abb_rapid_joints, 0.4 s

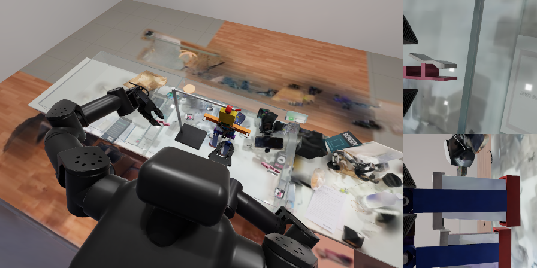R joints -27 -33 71 -131 127 -17 89, 408 -29 162, 94 -4 -34, 3 100 -1, 29. L joints -55 68 -68 -76 -163 -7 65, 460 409 38, 8 -41 -91, 98 18 0, 50. Camera 22 -66 894, 46 21 -86, 41 -91 0
T_ROB_R: MoveAbsJ [-27.0,-32.6,71.5,-131.4,127.3,-17.0,89.4], vmax, fine, tool0;
T_ROB_R: g_MoveTo 28.7;
T_ROB_L: MoveAbsJ [-55.2,68.2,-68.2,-76.2,-162.6,-7.1,65.5], vmax, fine, tool0;
T_ROB_L: g_MoveTo 50.0;

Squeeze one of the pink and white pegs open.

T_ROB_R: MoveAbsJ [-25.9,-31.1,67.5,-129.3,127.8,-18.6,86.4], vmax, fine, tool0;
T_ROB_R: g_MoveTo 0.0;
T_ROB_L: MoveAbsJ [-54.3,66.4,-68.8,-74.8,-163.0,-6.9,64.2], vmax, fine, tool0;
T_ROB_L: g_MoveTo 9.7;
